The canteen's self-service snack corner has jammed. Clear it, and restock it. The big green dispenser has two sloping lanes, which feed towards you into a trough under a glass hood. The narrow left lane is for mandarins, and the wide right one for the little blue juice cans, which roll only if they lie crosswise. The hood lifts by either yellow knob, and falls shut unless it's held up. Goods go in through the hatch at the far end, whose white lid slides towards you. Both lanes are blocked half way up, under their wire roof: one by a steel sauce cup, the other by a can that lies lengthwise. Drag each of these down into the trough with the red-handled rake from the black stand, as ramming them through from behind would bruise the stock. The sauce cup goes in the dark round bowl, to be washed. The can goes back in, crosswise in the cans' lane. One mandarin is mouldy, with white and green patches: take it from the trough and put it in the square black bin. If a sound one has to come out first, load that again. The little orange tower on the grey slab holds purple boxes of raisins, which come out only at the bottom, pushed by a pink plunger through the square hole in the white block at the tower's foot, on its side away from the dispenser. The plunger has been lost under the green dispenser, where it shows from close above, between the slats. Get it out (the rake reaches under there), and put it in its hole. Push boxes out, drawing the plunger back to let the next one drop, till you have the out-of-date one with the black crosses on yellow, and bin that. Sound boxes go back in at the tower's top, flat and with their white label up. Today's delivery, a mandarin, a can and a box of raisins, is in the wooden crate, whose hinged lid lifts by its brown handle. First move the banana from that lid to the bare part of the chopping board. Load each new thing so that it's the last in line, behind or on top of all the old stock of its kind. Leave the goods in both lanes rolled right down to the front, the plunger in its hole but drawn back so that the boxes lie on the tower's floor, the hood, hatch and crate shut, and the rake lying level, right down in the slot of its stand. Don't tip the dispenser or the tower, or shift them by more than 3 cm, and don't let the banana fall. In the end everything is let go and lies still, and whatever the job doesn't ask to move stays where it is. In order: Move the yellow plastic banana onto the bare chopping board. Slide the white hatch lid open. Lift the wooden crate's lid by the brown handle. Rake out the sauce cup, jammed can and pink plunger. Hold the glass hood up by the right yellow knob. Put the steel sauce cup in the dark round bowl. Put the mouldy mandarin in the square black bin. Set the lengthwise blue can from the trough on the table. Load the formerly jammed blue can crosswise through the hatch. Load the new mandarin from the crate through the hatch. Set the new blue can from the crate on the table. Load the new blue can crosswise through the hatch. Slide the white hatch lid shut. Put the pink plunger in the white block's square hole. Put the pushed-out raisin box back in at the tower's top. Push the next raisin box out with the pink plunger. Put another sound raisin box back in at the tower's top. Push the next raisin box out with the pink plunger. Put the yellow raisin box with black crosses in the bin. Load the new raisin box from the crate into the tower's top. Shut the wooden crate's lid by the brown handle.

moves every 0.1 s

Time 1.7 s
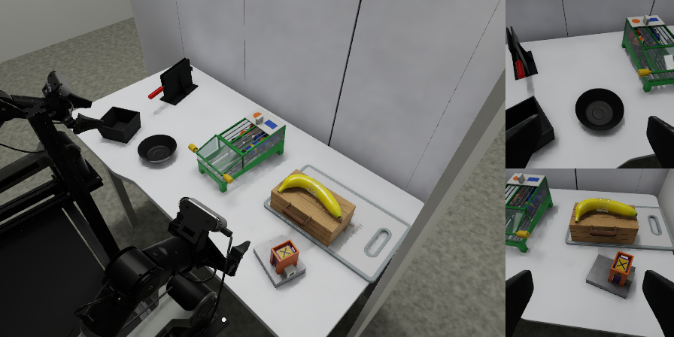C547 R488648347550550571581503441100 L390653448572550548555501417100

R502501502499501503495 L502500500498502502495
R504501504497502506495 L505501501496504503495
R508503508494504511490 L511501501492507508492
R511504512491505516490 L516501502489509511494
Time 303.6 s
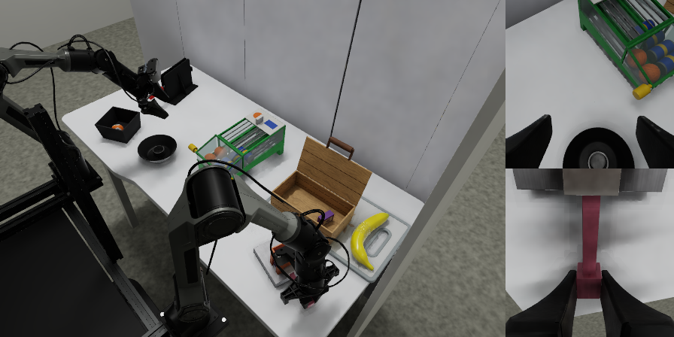C547 R535702335505599489587501549020 L435663469564577508514499401080

R500492500493501496500
R501492500493501495500
R501493499494501496500
R501495500496501497500
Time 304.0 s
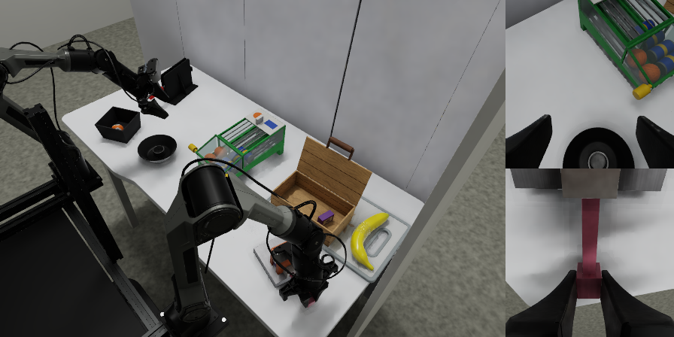C547 R536701335509598482587501549020 L435663469564577508514499401080

R501496500
R501497500
R501498500
R500498500
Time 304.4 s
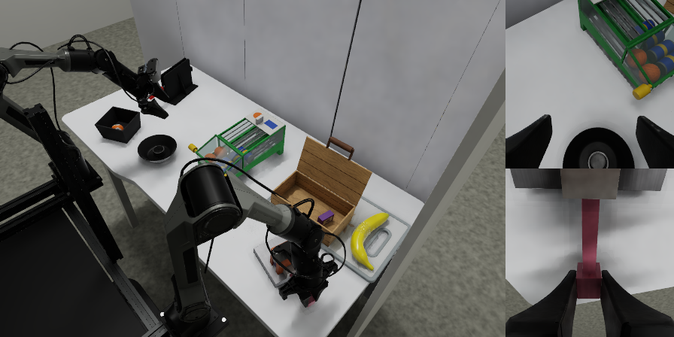C547 R536701335510598481587501549020 L435663469564577508514499401080

R501498500
R501498500
R501498500
R501498500
R501498500
R501498500
R501498500
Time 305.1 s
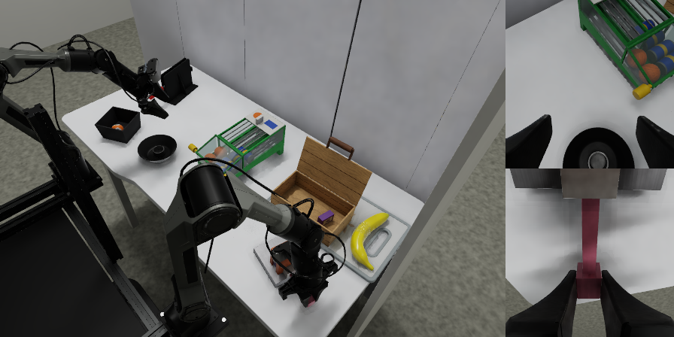C547 R536700335510598481588500548020 L435663469564577508514499401080

hold
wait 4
R499499503
R498500505
R494500511
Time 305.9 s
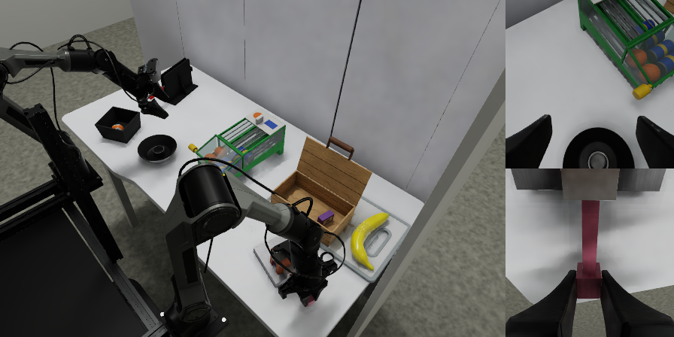C547 R535700335510597480588500548020 L435663469564577508514499401080

R492500516
R490500519
R489500520
R489500520
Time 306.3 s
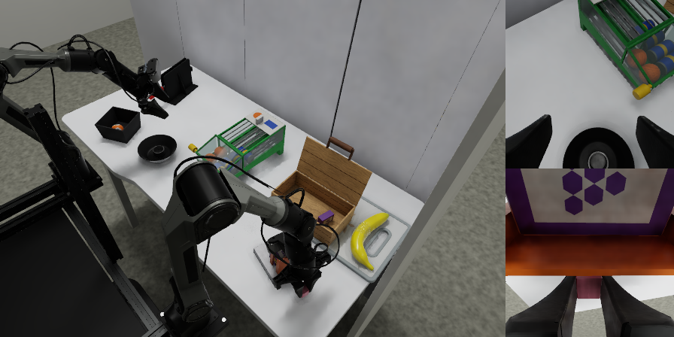C547 R532700341511597480588500548020 L435663469564577508514499401080

R489500519
R491500516
R493500513
R496500508
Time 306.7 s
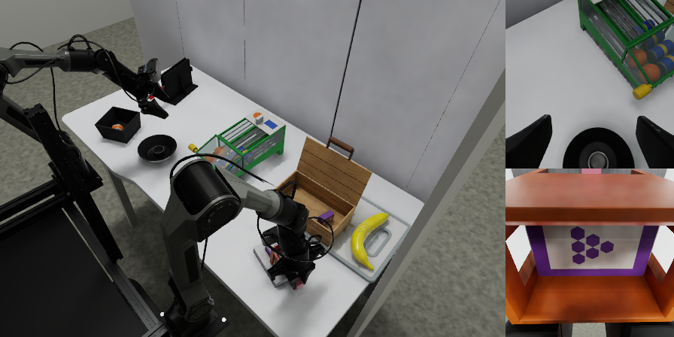C547 R530700345511597480588500548020 L435663469564577508514499401080

R498500504
R499500503
R499500503
R501500499
R503500496
R507500488
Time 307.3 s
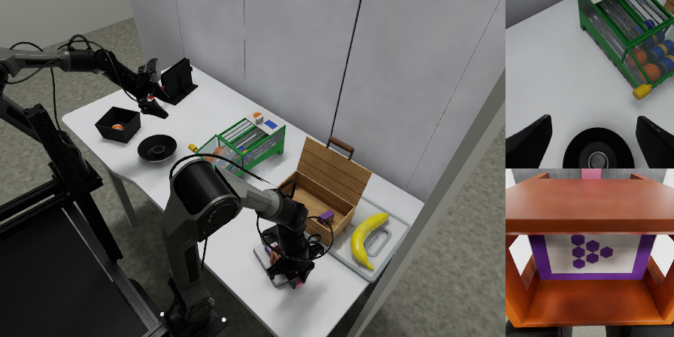C547 R530700345511597480588500548020 L435663469564577508514499401080

R510500483
R509500485
R508500487
R507500489
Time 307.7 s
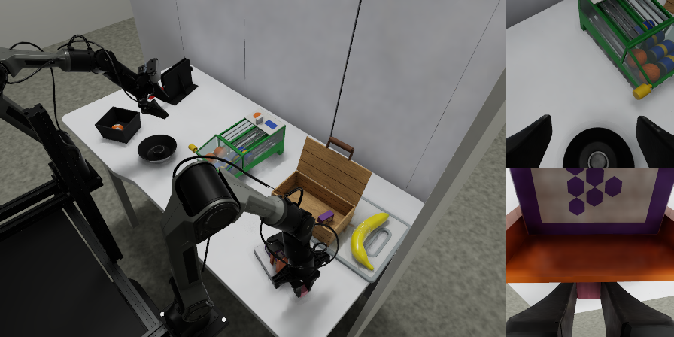C547 R532700340510597480588500547020 L435663469564577508514499401080

R507500490
R506500491
R506500492
R505500495
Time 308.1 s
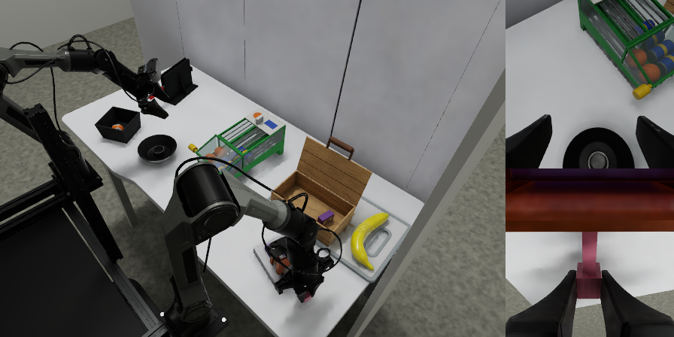C547 R534700337510597480588500547020 L435663469564577508514499401080

R505500495
R505500494
R505500494
R504500496
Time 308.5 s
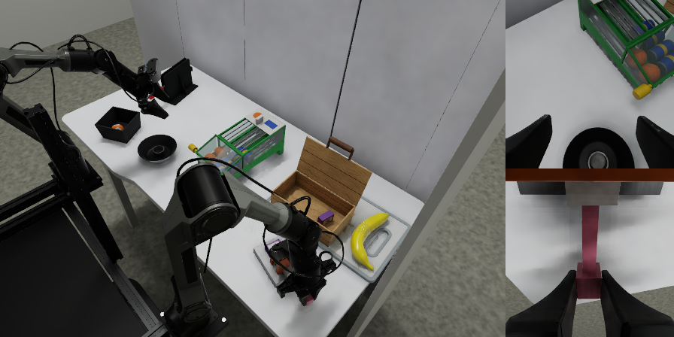C547 R535700335511597480588500548020 L435663469564577508514499401080

R503500499
R502501500
hold
hold
hold
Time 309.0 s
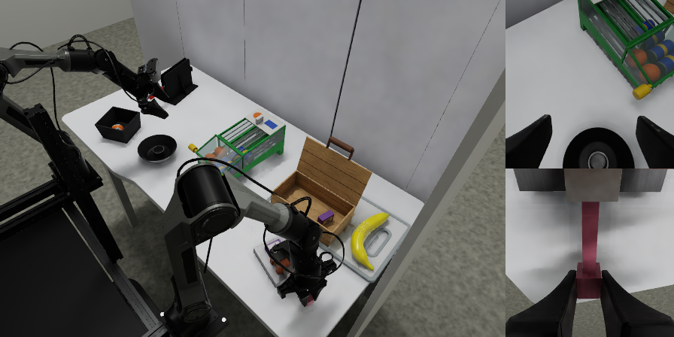C547 R535700335511597480588500548020 L435663469564577508514499401080

R501501500501499501517
R501501500501499501517
R501500500501500500510
hold
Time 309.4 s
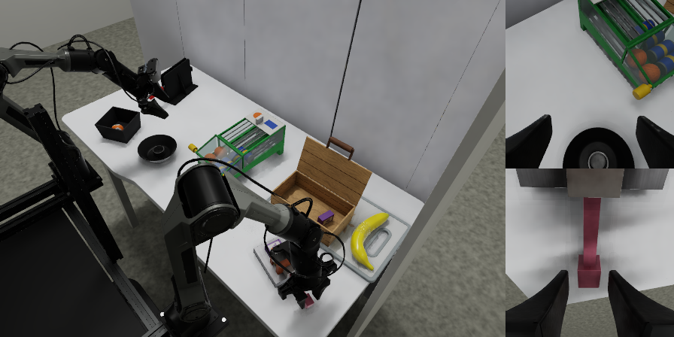C547 R535700334510598480587500549035 L435663469564577508514499401080

hold
hold
R500493500
R501485499
R501468498
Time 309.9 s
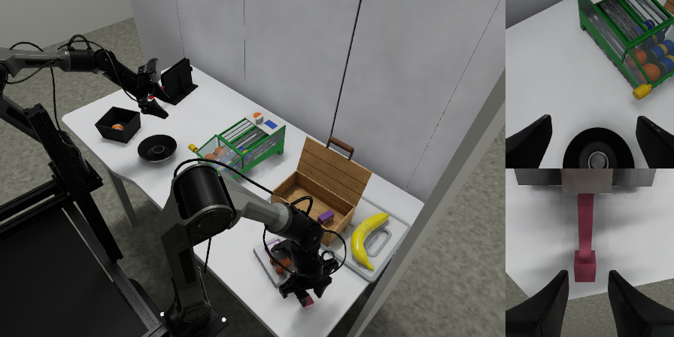C547 R536697335512598482587498548035 L435663469564577508514499401080

R499456496
R487452501502500497513
R476453505505500493513
R468463512509500491523
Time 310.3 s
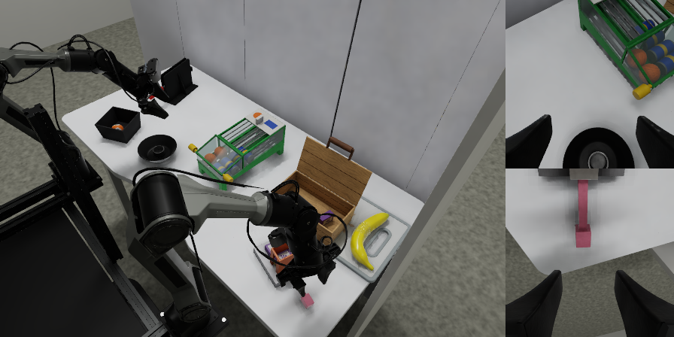C547 R534680335520597486587489548052 L435663469564577508514499401080

R463474517511499492517
R466484517511498494509
R468491523511498497512
R470496530511497500511
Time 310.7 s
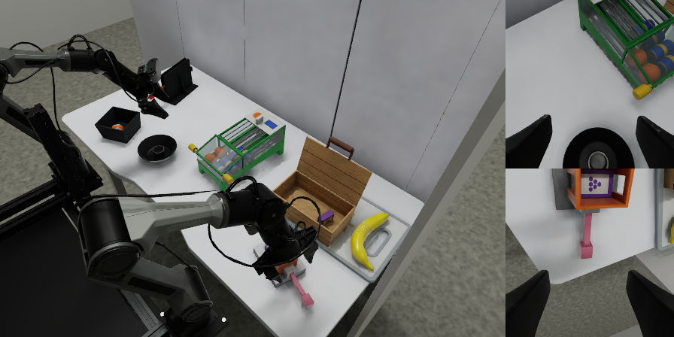C547 R523673342528596499584476549072 L435663469564577508514499401080

R472498532510496502505
R477505535507497507500
R481512536503498512500
R485516537500499514500
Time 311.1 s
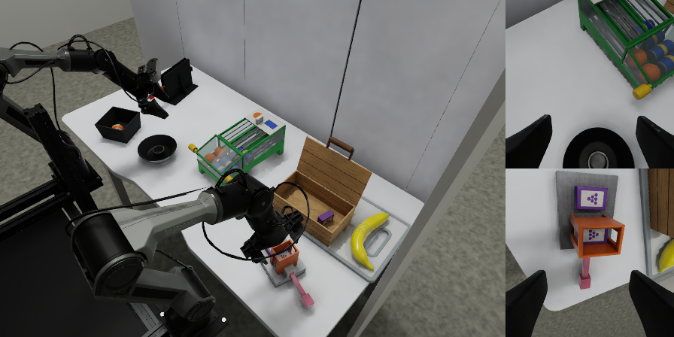C547 R517674353522597508583477550075 L435663469564577508514499401080

R492519534498500514500
R496519528496501512500
R498517522496502510500
R499515518496502509500
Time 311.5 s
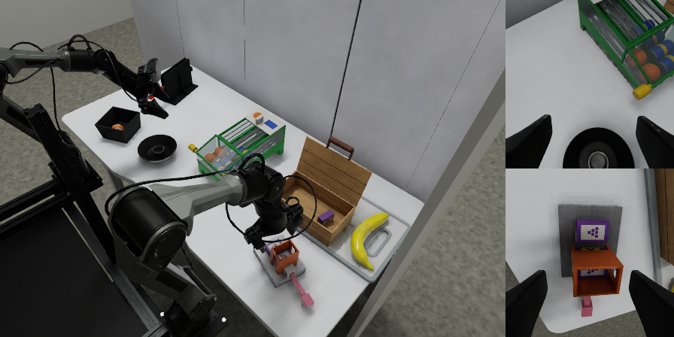C547 R516680362510599505586489550075 L435663469564577508514499401080

R499513515496501508500
R498510511497501506500
R498509508498501504500
R498508506497501504500
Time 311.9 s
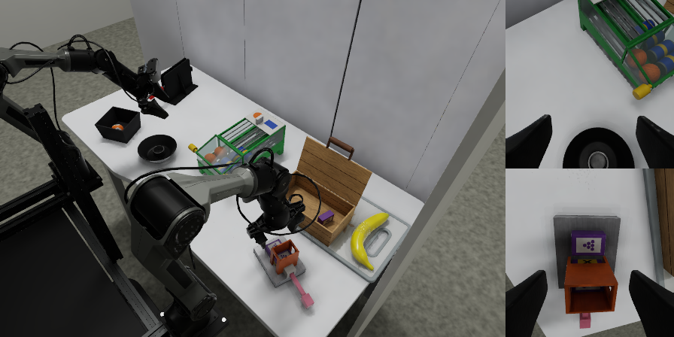C547 R517682366505600503587494550075 L435663469564577508514499401080

R498508507497501504500
R499509507497501504500
R498509507497501504500
R498508505498501504500
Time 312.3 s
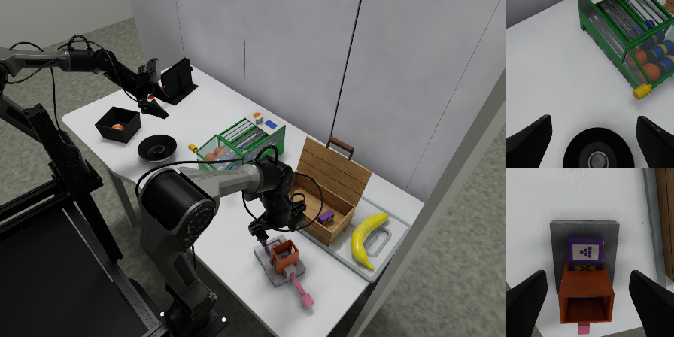C547 R517685368503600501587497549075 L435663469564577508514499401080

R497506503498500503500
R497504502
R497503501
R497502501
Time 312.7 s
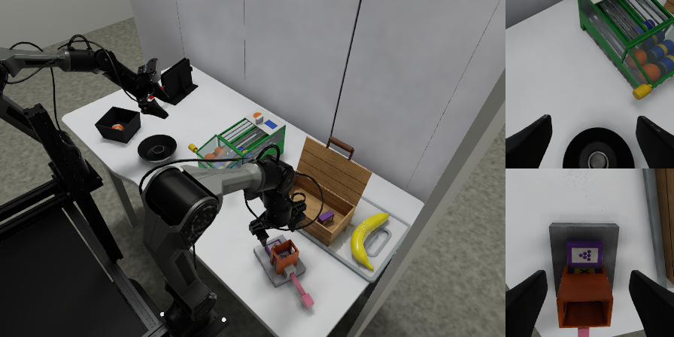C547 R517685369502600501587498549075 L435663469564577508514499401080

R497503500
R497503500
R497503500
R497503500
R497503500
R498502500
hold
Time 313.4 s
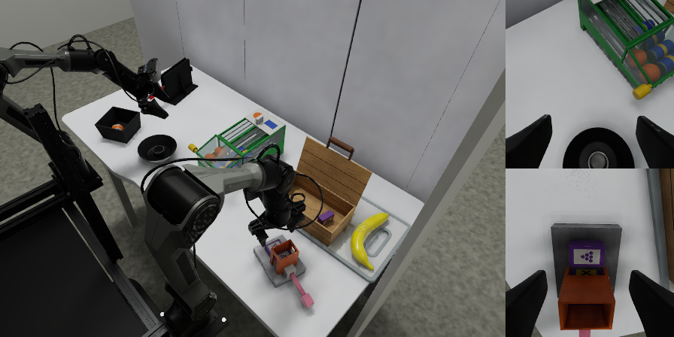C547 R517686369501600499587500549075 L435663469564577508514499401080

hold
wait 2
R500505500500501501495
R500510499500501500495
R501518499500501500492
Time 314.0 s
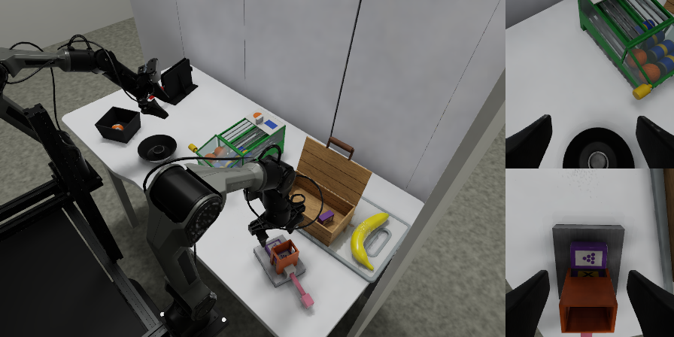C547 R516687369500600498587501549069 L435663469564577508514499401080

R501523498500501500492
R501523498500501500492
R501519498501501499494
R501516498
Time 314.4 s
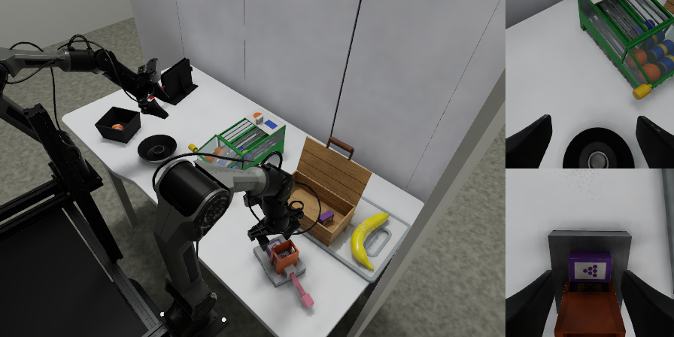C547 R516693369499600499587502549059 L435663469564577508514499401080

R502514498
R502513497
R501511497
R501511497
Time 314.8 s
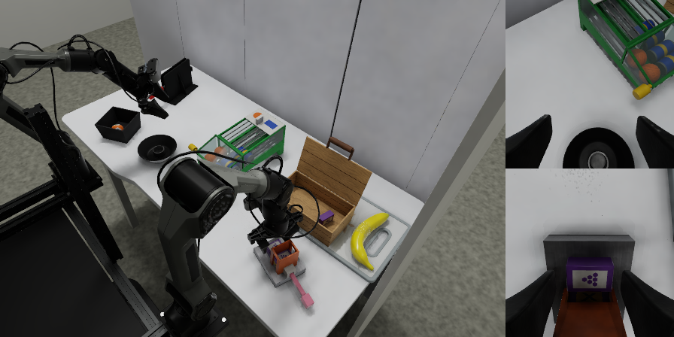C547 R516697369499600499588501548059 L435663469564577508514499401080

R501511497
R501509497
R501506497
R501503497
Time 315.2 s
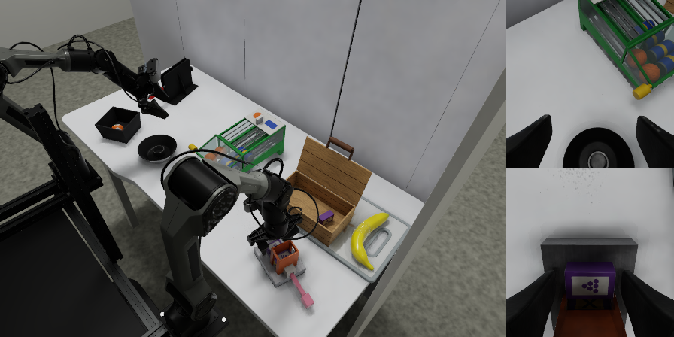C547 R516699369499600500588501548059 L435663469564577508514499401080

R501503496
R501502496
R501502496
R501502497
R501503496
R501502496
R501502496
R501502497
R501502497
R501502497
R501502496
R502502496
R501502497
R501502498
R501502498
R501502498
R501502497
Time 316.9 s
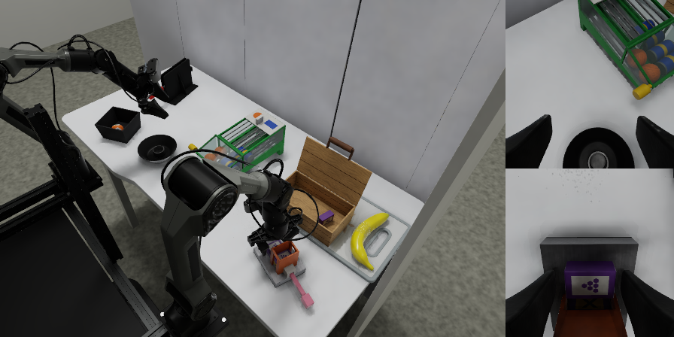C547 R516699369499600500588501548059 L435663469564577508514499401080

R501501498
R501501498
R501501498
R501501498
R500501498
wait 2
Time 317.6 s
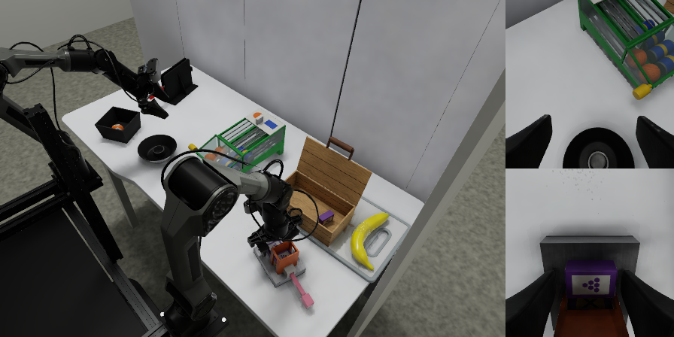C547 R516699369500600499588501548059 L435663469564577508514499401080

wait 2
R501500500500500500495
R501500500500500500495
R501500500500500500492
R500500500500500500492
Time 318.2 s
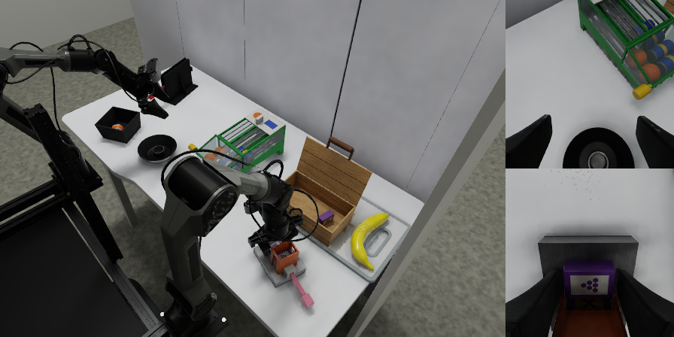C547 R517699369500600500588500548050 L435663469564577508514499401080

R500500499499500501492
R499500499499500501492
R499500499499500501492
R500500500500500500492
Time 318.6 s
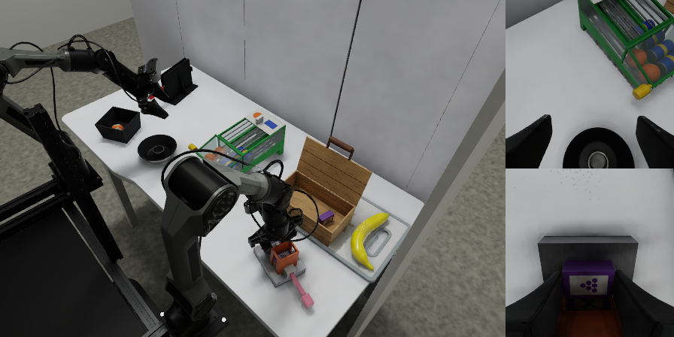C547 R517699369500600500588500548044 L435663469564577508514499401080

R500500500500500500495
R500500500500500500495
R500493499499500501506
R499486499
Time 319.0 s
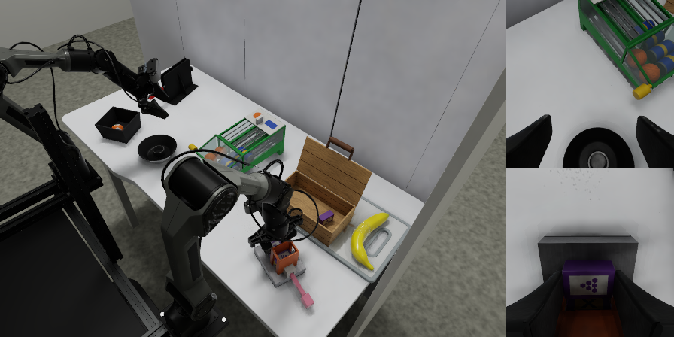C547 R517699369500600500588500548043 L435663469564577508514499401080

R500471500
R501456501
R503447499503500498500
R504445495504499496500
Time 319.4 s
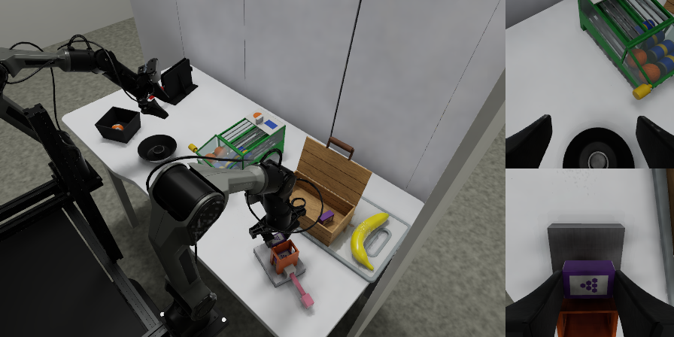C547 R518687368501600499588499548043 L435663469564577508514499401080

R505460489504499497500
R506474486
R506485486
R505488489
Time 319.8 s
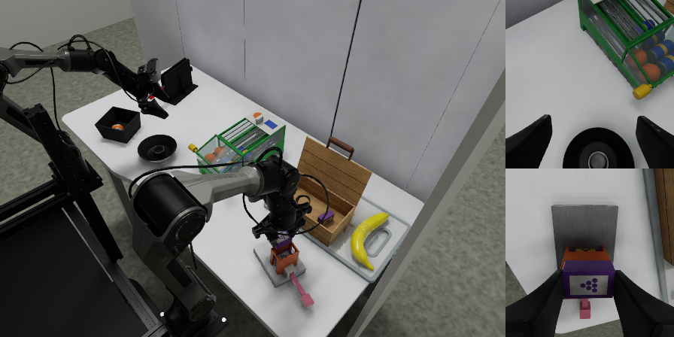C547 R520680363503600501588497548043 L435663469564577508514499401080

R505489492
R503491497
R502493498500499501500
R502495497
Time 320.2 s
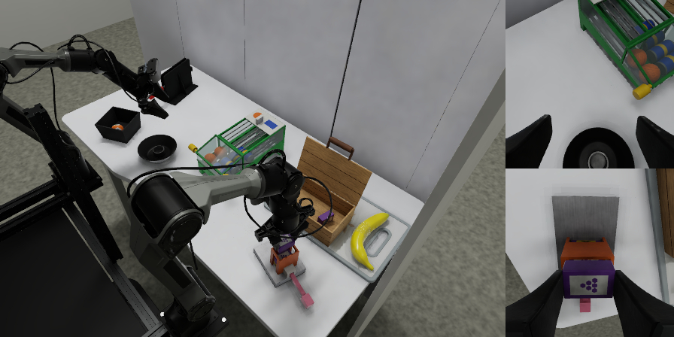C547 R521679361503600501587497549043 L435663469564577508514499401080

R503497495500500502500
R503499495499500503500
R502499497
hold
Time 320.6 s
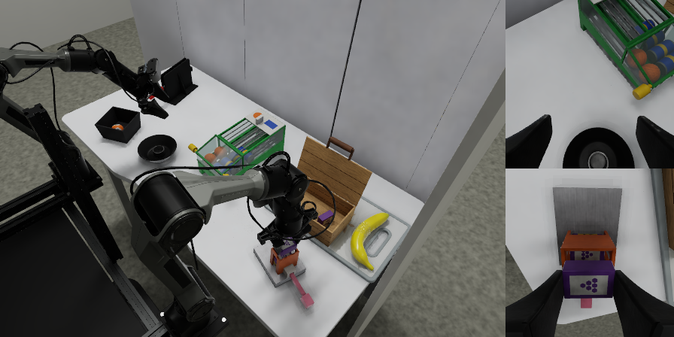C547 R522679359501600499587499549043 L435663469564577508514499401080

R500497501
R500497502
R499497502
R499497502
R499497502
R499497502
R499497502
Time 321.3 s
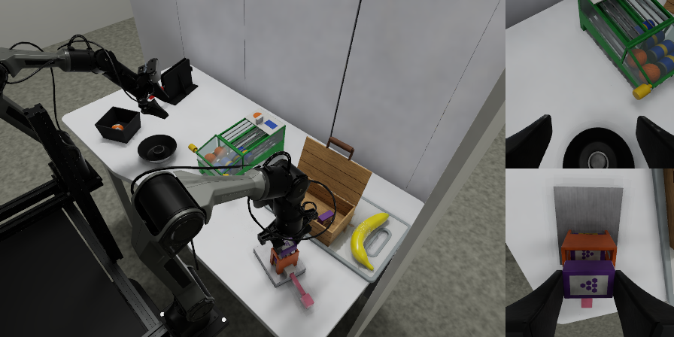C547 R522679359501600499587500549043 L435663469564577508514499401080

R500497502
R500498502
hold
hold
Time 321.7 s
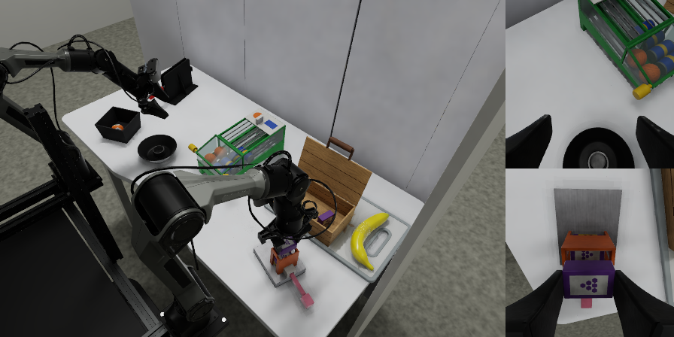C547 R522679359500600499587500549043 L435663469564577508514499401080

hold
R500502501
R500503501
R501507502
R501509502
R501509502
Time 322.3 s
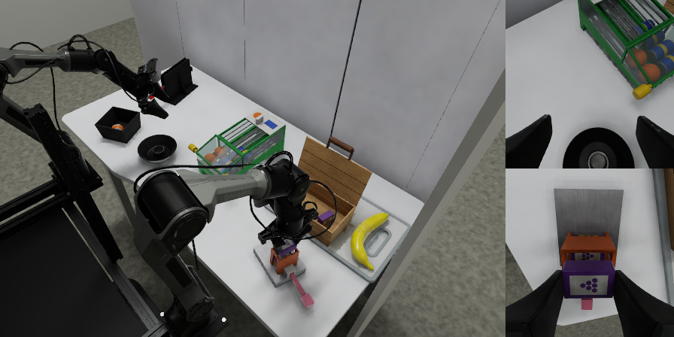C547 R522680359499600499587501549043 L435663469564577508514499401080

R500510501
R500511500
R499511500
R499510500
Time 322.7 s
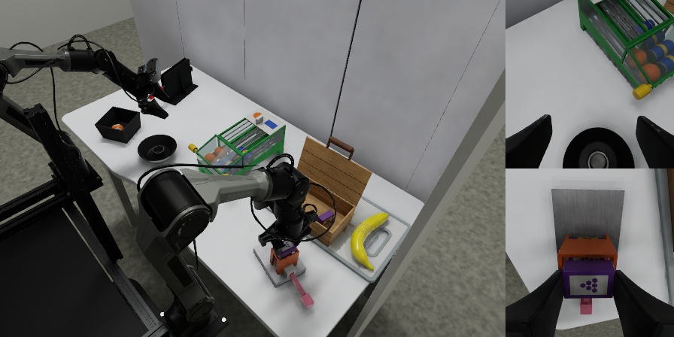C547 R522682359499600499587501549043 L435663469564577508514499401080

R499509500
R500507500
R500505499
R500504499
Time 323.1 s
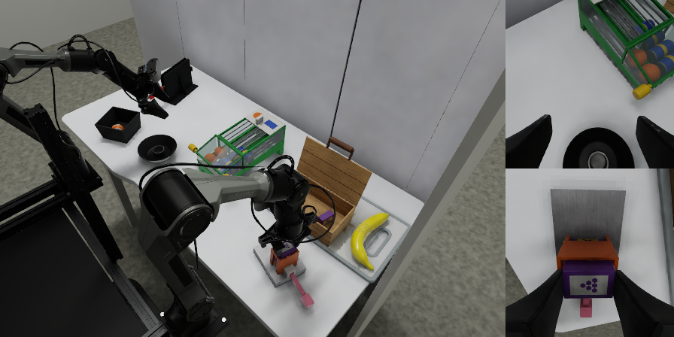C547 R522684359499600499587501549043 L435663469564577508514499401080

R500503499
R499503500
R499503500
R499503500
R499503499
R499503499
R500502500
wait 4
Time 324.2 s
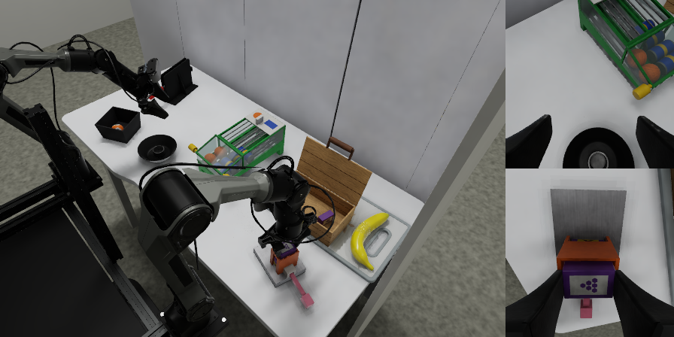C547 R522684359499600499587501549043 L435663469564577508514499401080

hold
hold
hold
hold
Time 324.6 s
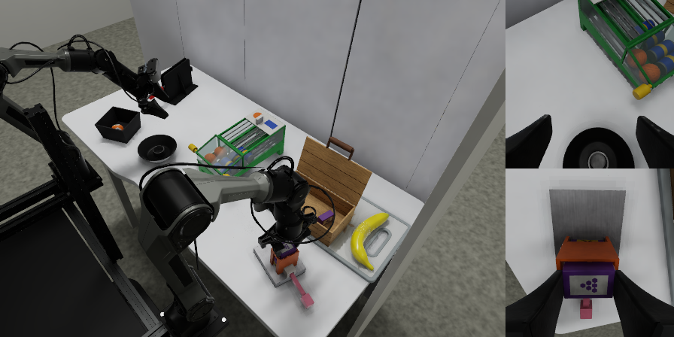C547 R522684359499600499587501549043 L435663469564577508514499401080

hold
R500500499500500500514
R500500499500500500512
R500500500500500500507
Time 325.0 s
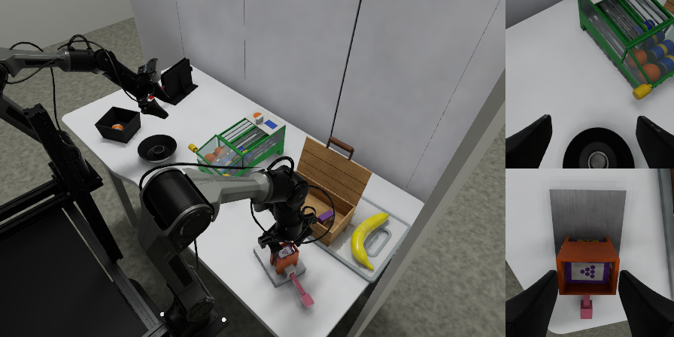C547 R522684359499600499587501549055 L435663469564577508514499401080

hold
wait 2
R501494498
R502488497500500499500
R508482486500500495500
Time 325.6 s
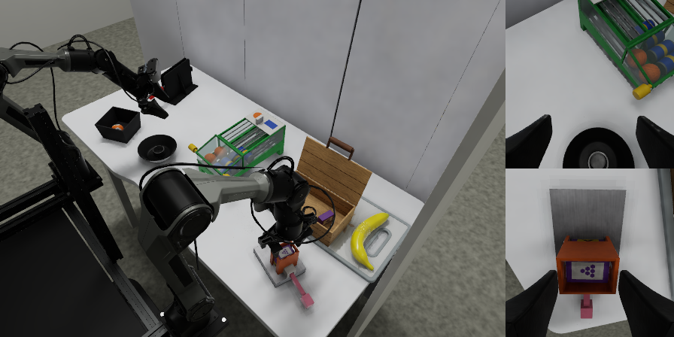C547 R522684359500600499588500548055 L435663469564577508514499401080

R516477475501500491500
R520485466499499491500
R521496461497498493500
R518504464496498495500
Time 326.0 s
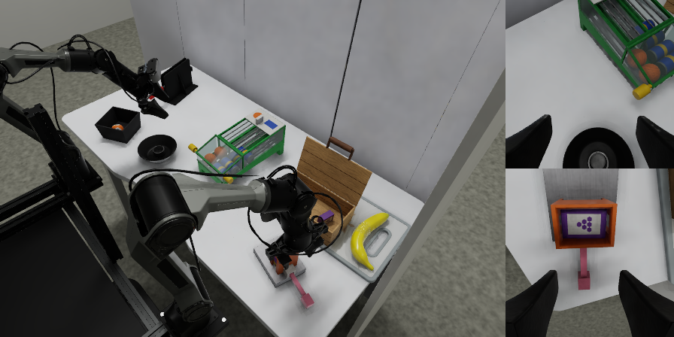C547 R528680348507600498588495547055 L435663469564577508514499401080

R516508469496498497500
R514510475496498499500
R511512479496498501500
R508512483496498502500
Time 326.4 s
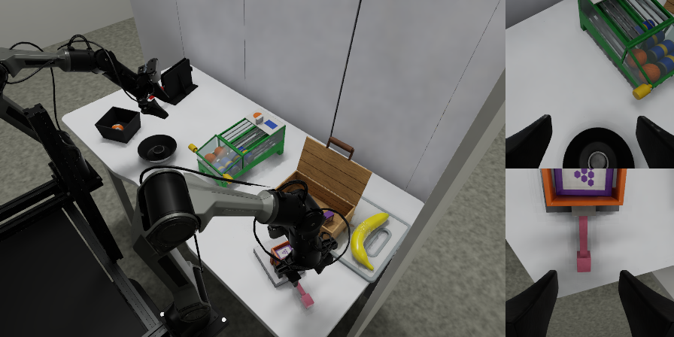C547 R532684341508600495588496547055 L435663469564577508514499401080

R507510486497498501500
R505507490498498501500
R504506492
R503505492498498501500
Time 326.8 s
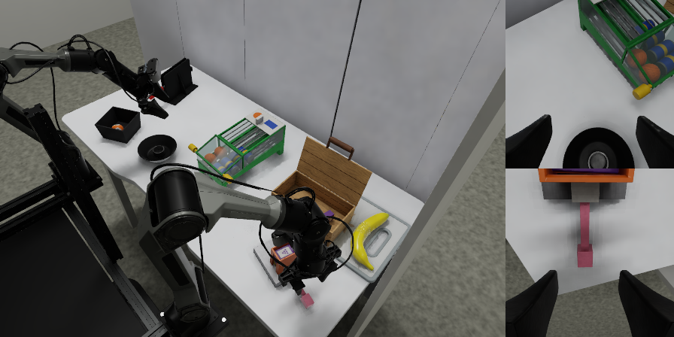C547 R534686338506600493588498547055 L435663469564577508514499401080

R503506492498498502500
R503506492498498502500
R503506493498498502500
R503503495
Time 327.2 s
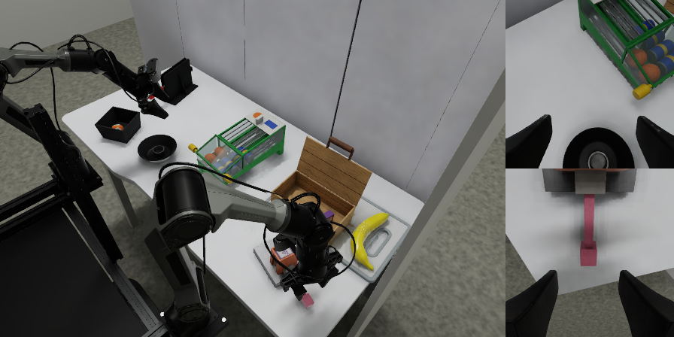C547 R534689335504600492588501548055 L435663469564577508514499401080

R503501497
R503499498
R503499498
R503499498
R503499499
R502498499
R502498499
R502498499
R502498499
R502498499
R502498499
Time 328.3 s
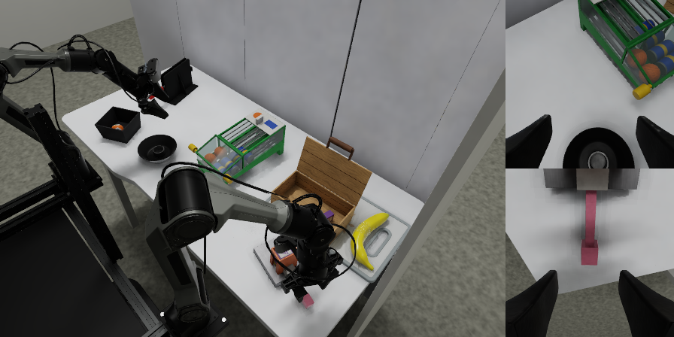C547 R535689335503600491587501549055 L435663469564577508514499401080

R502499500
R502499500
R502499500
R502504500500501499494
R502509500500501499494
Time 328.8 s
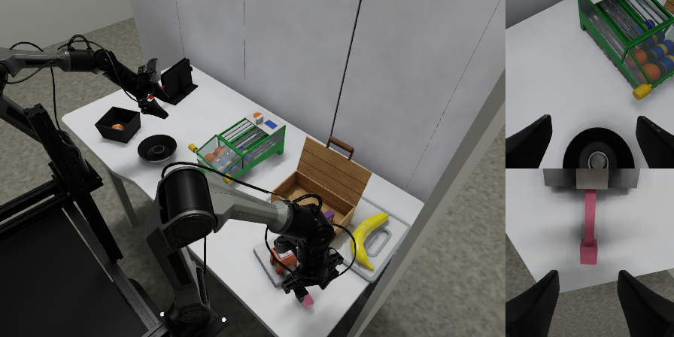C547 R535689335504600491587501549053 L435663469564577508514499401080

R502517500500501499488
R500522499500501500488
R499522499500501500491
R499519499
